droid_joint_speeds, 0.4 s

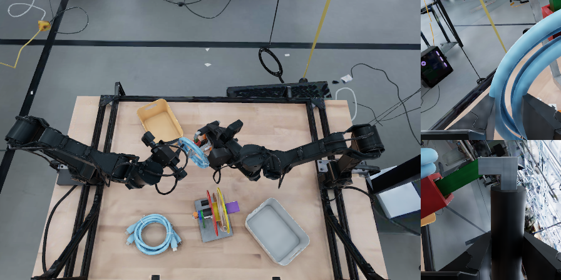R joints 7 99 58 40 52 -65, 83 12 281, 71 70 -1, 30 -29 91, 20. L joints -15 77 40 9 -62 -5, 61 107 222, 75 -62 -24, -66 -67 -34, 18. Camera -301 6 1029, 42 0 -91, 1 -100 0

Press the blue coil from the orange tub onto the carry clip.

[-0.01, 0.00, -0.01, 0.00, 0.01, -0.01, 1.00, 0.18, 0.25, -0.07, 0.47, 0.16, 0.16, 0.94]
